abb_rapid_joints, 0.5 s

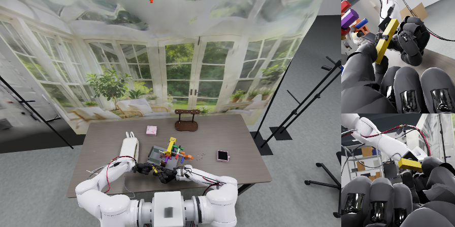R joints -60 -60 9 -74 116 38 29, 307 89 142, 48 68 55, 57 -72 40, 28, tips -19 -131 206, -7 -161 199, -10 -118 108, 4 -116 106, 15 -113 97. L joints 50 -38 -9 -73 -75 19 -52, 346 105 139, -2 -84 54, -11 -53 -84, 7, tips -5 148 194, 0 150 177, -8 128 111, 4 125 96, 20 119 86. Camera -103 -8 1268, 65 -3 -76, -5 -100 -1
T_ROB_R: MoveAbsJ [-60.5,-59.8,8.9,-73.8,116.5,38.2,29.0], vmax, fine, tool0;
T_ROB_R: g_MoveTo 27.6;
T_ROB_R: Set_thumb [-19.1,-131.3,206.5];
T_ROB_R: Set_index [-6.7,-161.5,199.1];
T_ROB_R: Set_middle [-9.8,-117.6,108.0];
T_ROB_R: Set_ring [4.2,-115.6,106.4];
T_ROB_R: Set_little [15.3,-112.7,96.7];
T_ROB_L: MoveAbsJ [50.4,-37.6,-9.1,-72.9,-75.0,18.9,-52.0], vmax, fine, tool0;
T_ROB_L: g_MoveTo 7.3;
T_ROB_L: Set_thumb [-5.1,148.4,193.5];
T_ROB_L: Set_index [0.2,150.1,177.4];
T_ROB_L: Set_middle [-7.9,128.4,111.3];
T_ROB_L: Set_ring [4.3,124.9,96.3];
T_ROB_L: Set_little [20.3,118.7,86.2];

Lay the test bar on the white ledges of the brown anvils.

T_ROB_R: MoveAbsJ [-60.0,-60.2,9.3,-74.2,117.0,38.1,27.9], vmax, fine, tool0;
T_ROB_R: g_MoveTo 17.7;
T_ROB_R: Set_thumb [-14.6,-136.2,204.6];
T_ROB_R: Set_index [-3.7,-155.4,195.8];
T_ROB_R: Set_middle [-9.7,-117.6,108.1];
T_ROB_R: Set_ring [4.2,-115.5,106.5];
T_ROB_R: Set_little [15.1,-112.8,96.4];
T_ROB_L: g_MoveTo 0.0;
T_ROB_L: Set_thumb [-5.4,148.6,193.5];
T_ROB_L: Set_index [0.2,150.2,177.5];
T_ROB_L: Set_middle [-8.0,128.5,111.1];
